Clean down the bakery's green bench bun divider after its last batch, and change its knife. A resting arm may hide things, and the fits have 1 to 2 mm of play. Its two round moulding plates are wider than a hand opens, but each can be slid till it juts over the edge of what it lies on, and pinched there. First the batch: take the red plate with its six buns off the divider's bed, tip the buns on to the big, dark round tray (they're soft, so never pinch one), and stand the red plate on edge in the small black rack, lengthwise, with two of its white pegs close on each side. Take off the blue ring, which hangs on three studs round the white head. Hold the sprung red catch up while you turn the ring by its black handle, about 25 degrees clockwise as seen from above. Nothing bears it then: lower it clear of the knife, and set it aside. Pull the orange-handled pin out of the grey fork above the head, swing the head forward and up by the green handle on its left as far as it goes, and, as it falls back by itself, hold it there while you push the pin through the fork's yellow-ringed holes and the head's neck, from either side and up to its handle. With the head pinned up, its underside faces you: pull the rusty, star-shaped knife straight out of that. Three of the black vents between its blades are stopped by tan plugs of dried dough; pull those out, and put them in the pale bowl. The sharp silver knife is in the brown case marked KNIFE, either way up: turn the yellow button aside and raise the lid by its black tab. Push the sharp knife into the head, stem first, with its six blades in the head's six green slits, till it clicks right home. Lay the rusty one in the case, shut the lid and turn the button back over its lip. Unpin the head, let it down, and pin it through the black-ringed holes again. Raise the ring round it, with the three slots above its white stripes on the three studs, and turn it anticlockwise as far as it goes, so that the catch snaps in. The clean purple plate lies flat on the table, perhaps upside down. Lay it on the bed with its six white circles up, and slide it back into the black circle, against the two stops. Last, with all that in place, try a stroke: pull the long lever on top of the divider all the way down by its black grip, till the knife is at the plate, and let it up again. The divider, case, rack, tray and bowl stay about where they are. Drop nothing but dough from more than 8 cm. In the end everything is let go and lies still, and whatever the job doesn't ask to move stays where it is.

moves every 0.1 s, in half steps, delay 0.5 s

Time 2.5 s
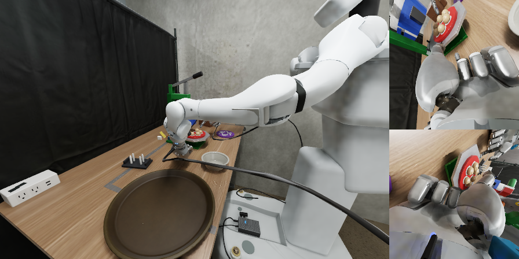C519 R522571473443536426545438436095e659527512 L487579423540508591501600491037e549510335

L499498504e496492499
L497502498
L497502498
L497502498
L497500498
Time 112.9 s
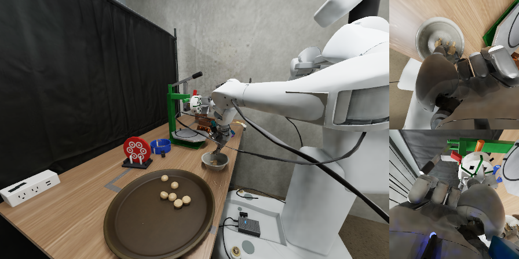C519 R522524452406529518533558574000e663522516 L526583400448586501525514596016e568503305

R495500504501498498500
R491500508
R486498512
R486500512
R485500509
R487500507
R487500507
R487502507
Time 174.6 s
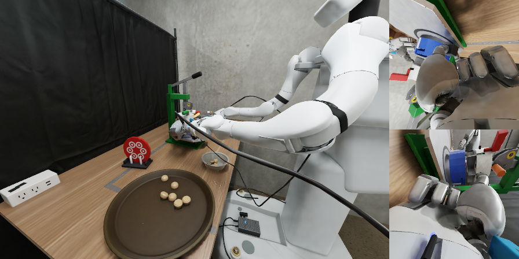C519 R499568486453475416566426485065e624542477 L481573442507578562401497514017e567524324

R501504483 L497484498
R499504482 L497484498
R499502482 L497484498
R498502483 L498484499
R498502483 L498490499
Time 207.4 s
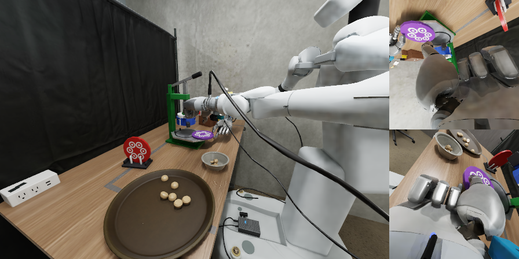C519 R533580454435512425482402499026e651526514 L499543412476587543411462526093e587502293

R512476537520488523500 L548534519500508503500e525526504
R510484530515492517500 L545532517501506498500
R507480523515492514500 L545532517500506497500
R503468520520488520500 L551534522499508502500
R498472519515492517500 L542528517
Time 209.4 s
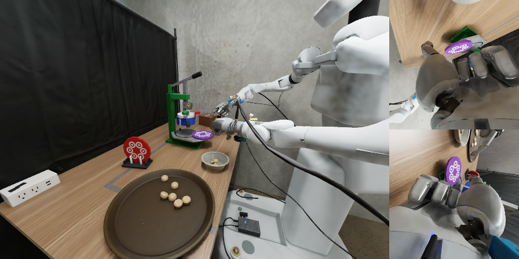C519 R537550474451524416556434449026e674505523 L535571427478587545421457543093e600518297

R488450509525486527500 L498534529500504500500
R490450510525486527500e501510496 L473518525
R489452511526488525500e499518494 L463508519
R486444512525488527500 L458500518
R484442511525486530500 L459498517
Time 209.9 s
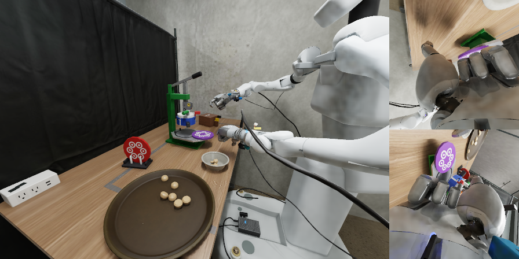C519 R534536475455531416576463446026e676504522 L544583433480587546424457549093e602526302

R485446513526486528500 L463496519
R486450512525488527500e482510501 L463498519
R484450511525488527500e480516500 L463498519
R485448509524486528500 L461498518
R482448507526486528500 L461496518
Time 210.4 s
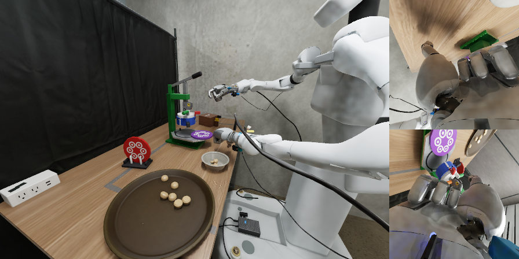C519 R531523476457539418587495452026e675505522 L538587438480587546425457550093e599530308

R481452505525488527500 L462496516
R480456497526486528500e458510505 L464496518
R476458494526486528500e454514505 L463498519
R476458489525488527500 L477498513
R475460486524488528500 L491498505
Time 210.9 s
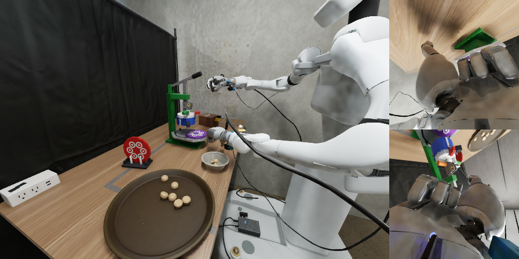C519 R528509477457546423590527466026e670506523 L529587441480587546425457550093e594533313

R473462479524486528500 L502498504
R470466480525486527500 L502498504
R471466478523488526507 L502498504
R475470480519490522507 L502498504
R481478483514492518500 L502498504
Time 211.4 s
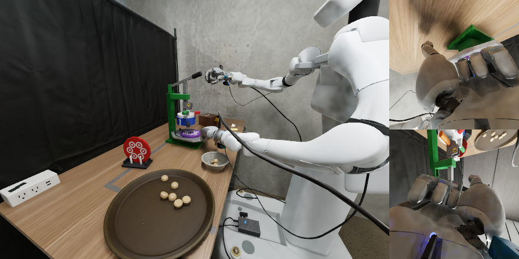C519 R524499475454552429583554486026e659508525 L521587444480587546425456549093e590534317

R488488493508496509500 L502498504
R489492494507496508508 L502498504
R489492494508496509508
R488490493508496509505
R489490494508496509500
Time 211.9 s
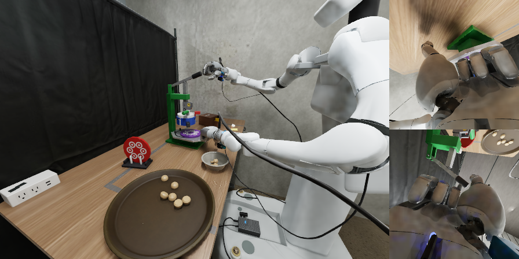C519 R518491469449555434569572507032e646510525 L521587444480587546425457550093e590534317

R489492494507496508500
R489492494507498508500
R492494497506498505500
R496496499
R496500505
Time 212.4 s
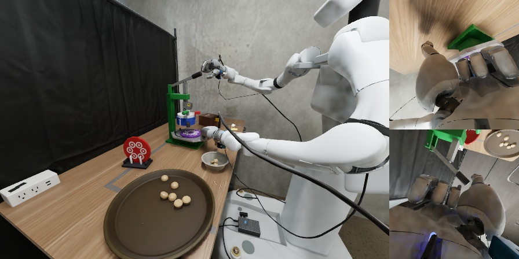C519 R516489466448556435563576515038e640510524 L521587445480587546425457550093e590534317

R498504503
R498504503
R498504503
R498504503
R498504503
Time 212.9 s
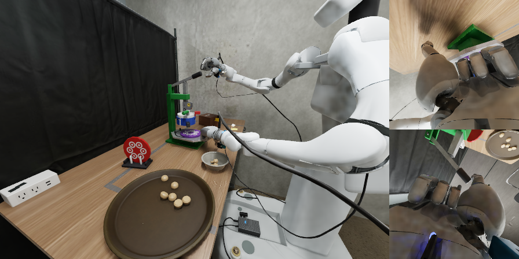C519 R515487464447556436559578520039e636509524 L521587445480587546425457550093e590534317

R498504503
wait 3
R495496496504498505507
R492492491508496509507
R493486490507496510500
R493484490505496509500
R493488490507496508500
R492488491507496508500
R495488494505496506500
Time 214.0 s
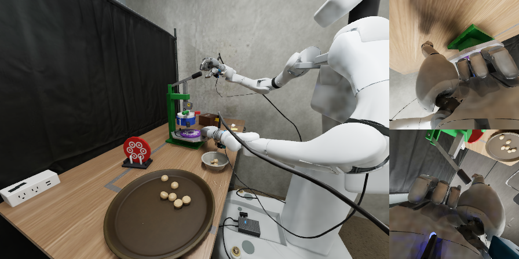C519 R513487464446557438557579523044e634509524 L521587445480587546425457550093e590534317

R497492498
R498496499
hold
hold
hold
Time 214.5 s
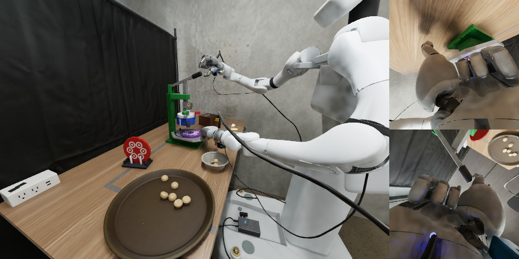C519 R512485462444557439551581529044e630509523 L521587445480587546425457550093e590534317

hold
L494500501
L489500501
L487500500
L486502499
L483502499
L484502501
L484502501
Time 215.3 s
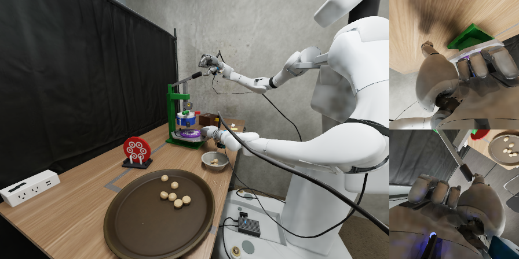C519 R511485462444556439550581530044e629508523 L521586445480587546425456550093e589534317

L486502499
L486502499
L486500499
L483500499
L486502499
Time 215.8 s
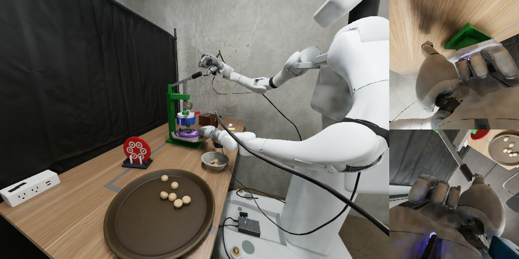C519 R512484462444556439550581530044e629508523 L518586445480587546425456550093e588534318

L487502500
L489502501
L489500501
L489500501
L490502503
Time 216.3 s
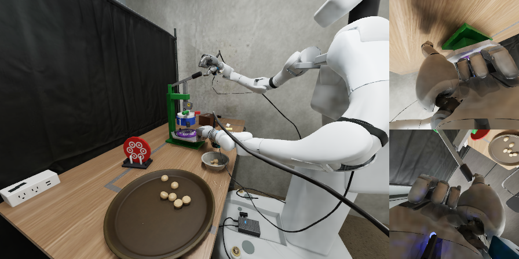C519 R512484462444556439550581530044e629508523 L515586446480587546425457550093e586534320

L489502501
L500500500
L500500500500500500500
hold
hold
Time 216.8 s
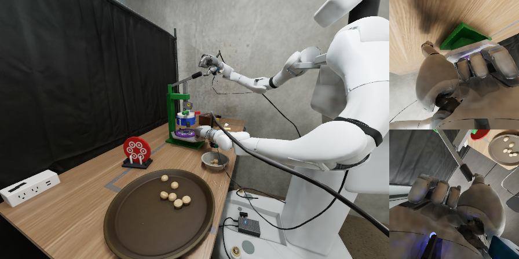C519 R512484462444556439550581530044e629508523 L513586447481587546425457550093e585534321

hold
hold
L502500494
L504500488
L501502486
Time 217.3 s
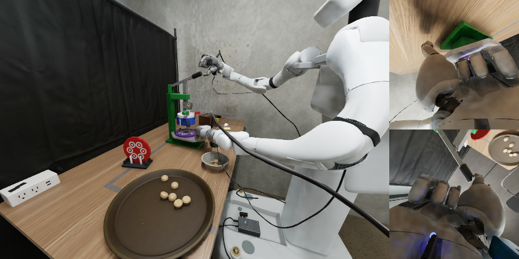C519 R512484462444556439550581530044e629508523 L513586447481587546425457550094e584534321

L495502484
L494500488
L491502485
L492504484
L492504484
L494502485
L494502485
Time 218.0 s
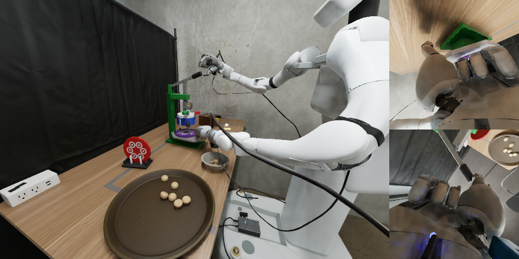C519 R512484462444556439550581530044e629508523 L513586445481586547425456550094e585534320

L493502487
L491504485
L492504484499498502500
L492502484
L493502487
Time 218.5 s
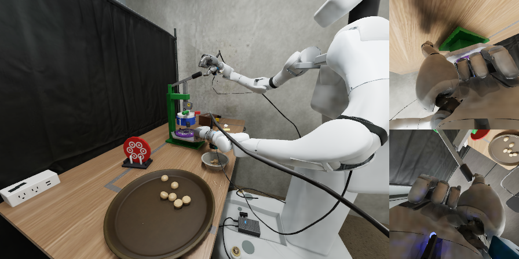C519 R512484462444556439550581530044e629508523 L512586443481586547425456550094e584533319

L491500488
L492500494
L491502498
L492500504
L494500505
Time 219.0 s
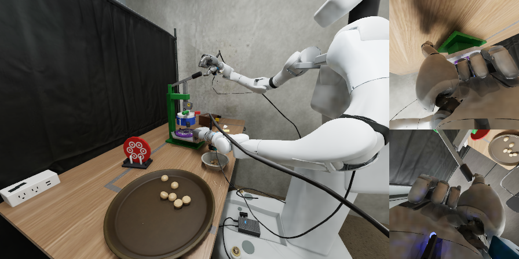C519 R512484462444556439550581530044e629508523 L510587440480586546425456550094e584532318

L495500506
L494500505
L500500500
L500500500
hold
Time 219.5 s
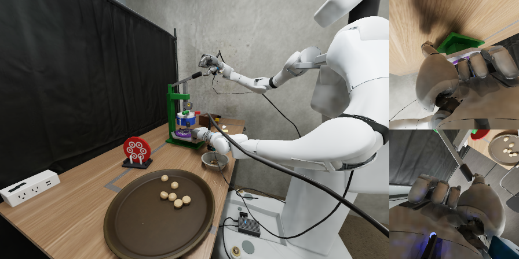C519 R512484462444556439550581530044e629508523 L508587439480586546425456550094e583532318

hold
hold
R491510488 L512494491
R480522477 L528490484
R474530468 L542478475
